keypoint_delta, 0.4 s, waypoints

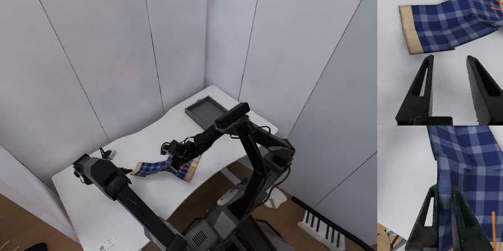R -117 906 525, -65 76 3, 29 21 93, 12. L -303 884 503, 54 65 53, 84 -43 -33, 34. Camera 1019, -1 75 66, 100 2 0

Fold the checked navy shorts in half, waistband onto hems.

R529477580486476470479482444 L501500499502498501494501503
